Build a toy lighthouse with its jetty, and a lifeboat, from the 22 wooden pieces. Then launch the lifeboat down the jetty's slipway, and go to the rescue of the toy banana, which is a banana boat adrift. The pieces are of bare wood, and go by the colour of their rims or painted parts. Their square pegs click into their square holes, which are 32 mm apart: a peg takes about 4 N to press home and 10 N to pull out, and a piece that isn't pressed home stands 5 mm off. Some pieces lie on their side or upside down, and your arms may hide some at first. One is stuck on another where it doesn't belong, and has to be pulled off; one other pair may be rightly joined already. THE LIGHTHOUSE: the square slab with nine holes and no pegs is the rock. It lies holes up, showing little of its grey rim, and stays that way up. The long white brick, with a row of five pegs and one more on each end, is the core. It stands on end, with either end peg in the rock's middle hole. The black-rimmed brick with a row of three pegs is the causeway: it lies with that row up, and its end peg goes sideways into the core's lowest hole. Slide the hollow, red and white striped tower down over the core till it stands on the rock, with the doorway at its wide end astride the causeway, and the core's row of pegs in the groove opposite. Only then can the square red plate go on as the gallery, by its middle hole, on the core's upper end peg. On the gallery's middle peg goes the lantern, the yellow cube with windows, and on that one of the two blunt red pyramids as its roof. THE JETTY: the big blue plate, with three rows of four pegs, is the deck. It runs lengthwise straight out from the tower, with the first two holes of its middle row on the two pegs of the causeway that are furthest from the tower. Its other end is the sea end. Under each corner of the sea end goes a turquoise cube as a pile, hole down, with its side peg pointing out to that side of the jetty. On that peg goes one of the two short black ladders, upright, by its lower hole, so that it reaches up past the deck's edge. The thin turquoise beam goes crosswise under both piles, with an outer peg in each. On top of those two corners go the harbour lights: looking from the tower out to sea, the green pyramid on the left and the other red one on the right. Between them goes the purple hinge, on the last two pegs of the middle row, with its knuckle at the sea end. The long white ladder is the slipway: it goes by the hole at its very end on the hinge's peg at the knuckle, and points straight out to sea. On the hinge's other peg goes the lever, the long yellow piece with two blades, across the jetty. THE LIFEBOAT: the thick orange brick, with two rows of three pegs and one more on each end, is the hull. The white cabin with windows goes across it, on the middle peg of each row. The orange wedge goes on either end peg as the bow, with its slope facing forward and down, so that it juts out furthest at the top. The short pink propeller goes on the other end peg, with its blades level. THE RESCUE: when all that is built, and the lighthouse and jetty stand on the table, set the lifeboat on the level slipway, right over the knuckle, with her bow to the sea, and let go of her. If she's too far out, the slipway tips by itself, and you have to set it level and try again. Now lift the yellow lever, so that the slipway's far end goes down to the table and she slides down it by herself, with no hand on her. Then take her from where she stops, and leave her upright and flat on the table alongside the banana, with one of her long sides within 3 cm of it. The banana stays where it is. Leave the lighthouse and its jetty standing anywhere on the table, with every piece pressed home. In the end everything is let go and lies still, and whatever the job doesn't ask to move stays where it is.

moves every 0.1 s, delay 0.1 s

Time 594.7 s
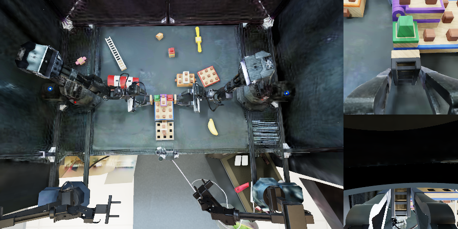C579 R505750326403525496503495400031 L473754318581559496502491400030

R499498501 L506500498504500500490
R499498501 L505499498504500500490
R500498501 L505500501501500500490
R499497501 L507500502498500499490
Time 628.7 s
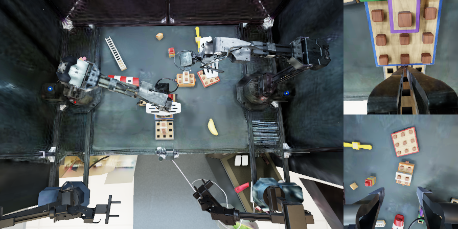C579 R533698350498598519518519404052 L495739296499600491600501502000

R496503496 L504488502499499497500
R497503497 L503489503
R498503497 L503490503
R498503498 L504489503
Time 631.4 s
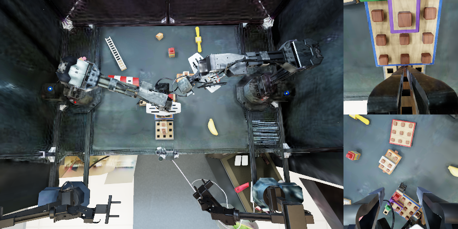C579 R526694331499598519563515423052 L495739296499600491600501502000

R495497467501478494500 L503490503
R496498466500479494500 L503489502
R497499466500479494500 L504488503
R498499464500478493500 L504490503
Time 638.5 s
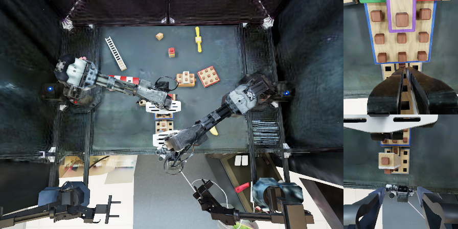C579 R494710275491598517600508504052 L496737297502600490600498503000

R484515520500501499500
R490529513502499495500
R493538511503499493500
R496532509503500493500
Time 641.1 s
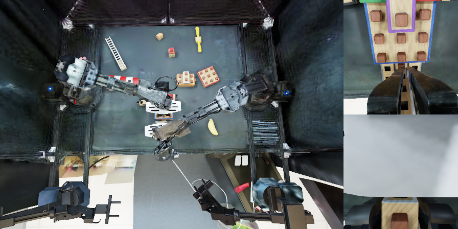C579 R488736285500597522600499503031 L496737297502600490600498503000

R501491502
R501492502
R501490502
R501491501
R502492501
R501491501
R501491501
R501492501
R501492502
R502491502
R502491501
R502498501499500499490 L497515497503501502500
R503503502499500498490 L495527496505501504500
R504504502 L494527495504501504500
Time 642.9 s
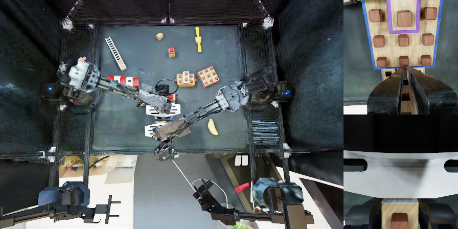C579 R488736285500598522600499503031 L495742296501600494600499502000

R505512501500500496490 L495521501501500504500
R504512502500501496490 L493524500502500505500
R505512502500501496490 L491524501502500506500
R505511502500501496490 L491525502502500506500
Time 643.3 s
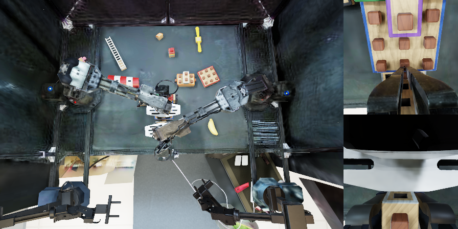C579 R488736285500598522600499503031 L495744296500600494600500502000

R504511502500500496490 L490526502502501506500
R505511502500501496490 L489527503502500507500
R504511502500501496490 L489526503502500507500
R505512502500500495490 L490525504503500507500
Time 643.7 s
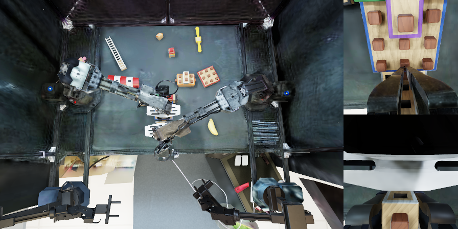C579 R488736285500598522600499503031 L495745296500600494600500502000

R505511502500501496490 L489525503502500507500
R504512501500501496490 L490526504502500507500
R505511500500500496490 L490525502502500506500
R505512502500500495490 L488526504503500507500
R504512502500501496490 L489525503503500507500
R504511502500501496490 L490525503502500507500
R503507502500501497490 L493517501502501505500
R502500502499500499490 L497508500501500502500
R502500501 L497510500
R503500502 L497511501
R502501501 L496511501501500503500
R502501502 L496511500501500503500
R503502501 L496511500
R502501502 L496511500501500503500
R502501502 L496511501501500503500
R502502502 L496511501501500503500
R503501502 L495511500501500503500
R502501501 L496512501501500503500
R502501502 L497511500
R503501501 L496512501501500503500
R502501501 L496512501501500503500
R503502502 L495512501501500503500
R502501502 L495511501501500503500
R502501501 L495512500501500503500
R502501502 L495513502501500504500
R502501502 L495512500501500503500
R502502502 L495511500501500503500
R502502502 L496511500501501503500
R502501502 L496512500501500503500
R502501502 L496512501501500503500
R502500502 L495511500501500503500
R502501502 L495512501501500503500
R502501502 L496511500501501503500
R502502501 L495511501501500503500
R502501502 L496511500
R502500501 L496511500501500503500
R502501502 L496511500501500503500
R502501501 L496511501501500503500
R502501502 L496512501501500503500
R503502502 L496512500501501503500
R502500502 L495512500501500503500
R502502502 L496512501501500503500
R502501502 L495513501501500504500
R502501502 L495512499501501503500
R502501502 L496510501
R502500502 L496511500501500503500
R503502502 L495512500501500503500
R502502502 L496512501501500503500
R502501502 L498502500501501502500
R502501502 L499492498500501500500
R502501502 L500486499
R502501502 L500483499
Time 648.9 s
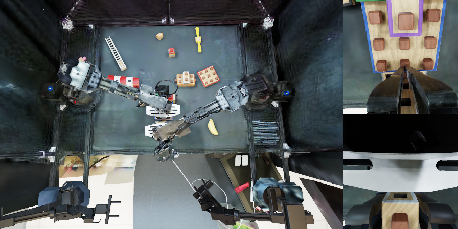C579 R488736285500598522600499502031 L494743296500600494600500502000

R503503502500500498517 L499478502
R502501502500501498517 L496476507500501498500
R501486497500499499513 L491469518499499494500
R500472493500498500500 L489463529498497491500
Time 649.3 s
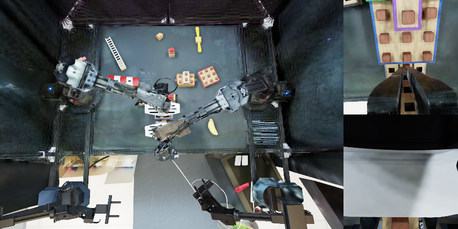C579 R488735285501597523600499502046 L493734297502600494600498501000

R500460512 L482463537498496489500
R499457532499499499500 L478465540498496489500
R501463543499500498507 L476472534499497490500
R502467549499502498507 L477480529499497491500
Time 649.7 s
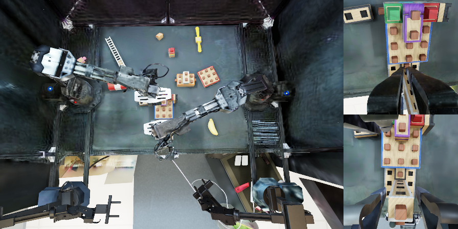C579 R488725292503597523600496505049 L487719309517598491598483506000

R505474546499502498500 L478485527500497492500
R510479542500501496500 L477487525500497493500
R511479539500500497500 L476490525500497493500
R512480539499500497500 L475491524501497493500
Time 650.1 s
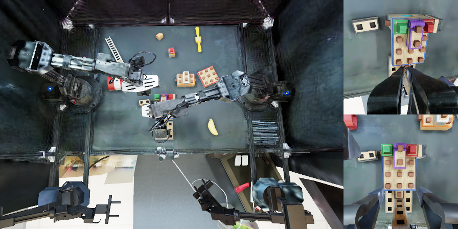C579 R488719307506597524600493503053 L479711318529595491596472510000

R514481540499500497500 L473494524501497492500
R516481541498500496500 L472498523501498493500
R517482539499500496500 L473498523501498492500
R519482539498501496500 L483503515501498496500
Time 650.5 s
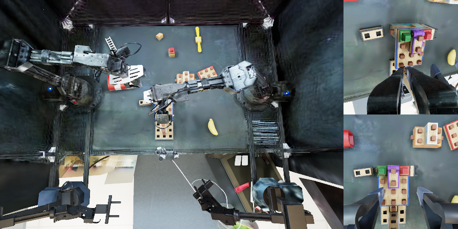C579 R492714322510597524599489503053 L469705326540591493591461513000

R521484538499500496500 L494507507
R522484537498501496500 L499510502
R524485536498501496500 L501511501501501503500
R526486535498500496500 L501511501501500503500
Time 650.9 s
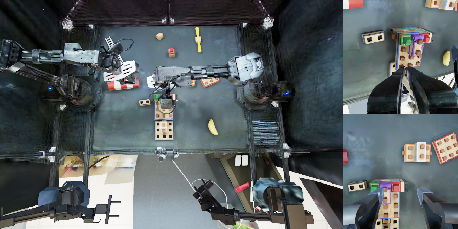C579 R497710335514596523599485502053 L467704327543590494590458514000

R527485535498500496500 L502510501501500503500
R529487533497500496500 L502510501501500503500
R530489533497501496500 L502510501501501503500
R531488532497501496500 L502510500500500503500
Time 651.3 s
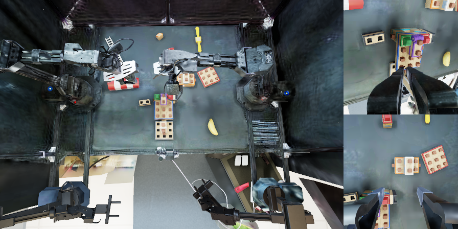C579 R505706347518596521598481502053 L467704327543590494590458514000

R533490531497501495500 L502510500500501503500
R534491529497501495500 L502510501500500503500
R535491527497501495500 L502509500
R536492525496500496500 L502510501501500503500
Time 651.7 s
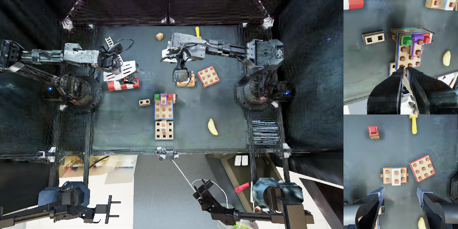C579 R515703358522596519597477501053 L467704327543590494590458514000

R538494523496500495500 L502510501501500503500
R539494523496500495500 L502510501500500503500
R540495520495500496500 L502510501500500503500
R541496519495501496500 L502509501
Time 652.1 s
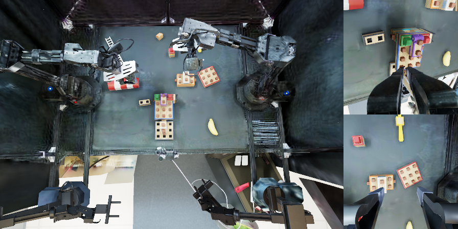C579 R527700367526595516596474502053 L467704327543590494590458514000

R541499518494501496500 L502509501
R534507521494500498500 L502510501500500503500
R528515525493499499500 L502510501500500503500
R523519526493499501500 L502509501501500503500
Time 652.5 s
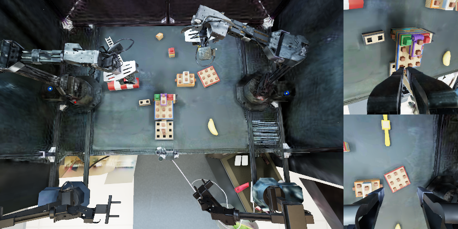C579 R538701375527596511596473504053 L467704327543590494590458514000

R515525526493499501500 L502510501501500503500
R508529526493499503500 L502510501500500503500
R504533526493498503500 L502509501
R503528519494499501500 L502509500
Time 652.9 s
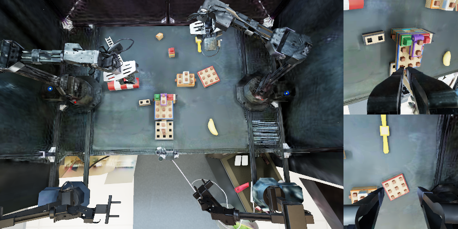C579 R541707386521597507597478507053 L467704327543590494590458514000

R505528520494499502500 L502509501501500503500
R505530522495498504500 L503509502
R508534528495500505500 L502510501501500503500
R511535529495501505500 L502510501500500503500
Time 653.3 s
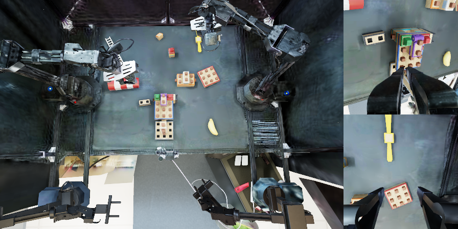C579 R541715394515599504598484509053 L467704327543590494590458514000

R511535529495500505500 L502510500500501503500
R512535528496500505500 L502510500500500503500
R514534527496500506500 L502510501501500503500
R516534525497501506500 L502509501
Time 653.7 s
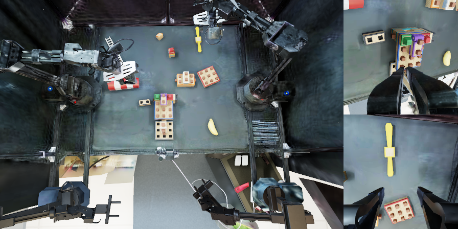C579 R544724406507600503599493510053 L467704327543590494590458514000

R517532523497502505500 L503510501501500503500
R512524516497501503500 L503509501
R510524509497501502500 L502509500
R508524505497501501500 L502510500500500503500
